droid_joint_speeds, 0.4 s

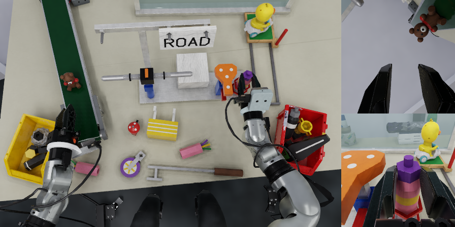R joints -45 -56 52 14 71 -17 -23, 446 -200 117, 100 4 -1, 4 -100 -1, 25. L joints -2 78 -7 -22 63 16 -13, 345 266 160, 99 2 -16, -13 71 -70, 28. Camera 138 14 821, 28 0 -96, -2 -100 0

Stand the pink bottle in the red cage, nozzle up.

[0.05, 0.12, 0.03, 0.16, -0.06, -0.11, 0.06, 0.78, 0.00, 0.00, 0.00, 0.00, 0.00, 0.00, 0.00, 0.66]
